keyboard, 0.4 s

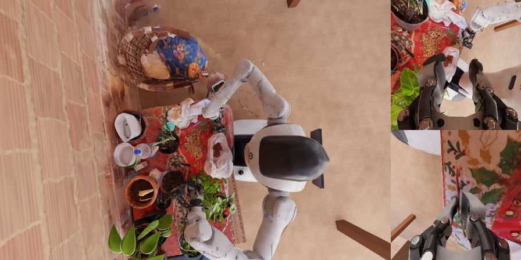R 172 1432 185, 34 94 -11, -93 31 -21, 6. L -8 985 -178, -7 63 78, 67 -55 50, 34. Camera 1452, 0 100 7, 100 0 0

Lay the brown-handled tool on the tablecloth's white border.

R> i1 z15
